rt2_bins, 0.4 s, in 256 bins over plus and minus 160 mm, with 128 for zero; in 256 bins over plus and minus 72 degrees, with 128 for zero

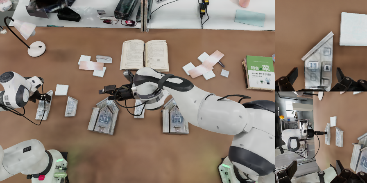R 331 202 257, -2 93 -37, 1 -37 -93, 87. L 363 642 39, 0 1 -100, 5 -100 -1, 87. Camera 1 4 1129, 38 2 -93, 3 -100 -1

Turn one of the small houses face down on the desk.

0 128 128 128 128 128 128 1 128 128 140 128 128 128 0
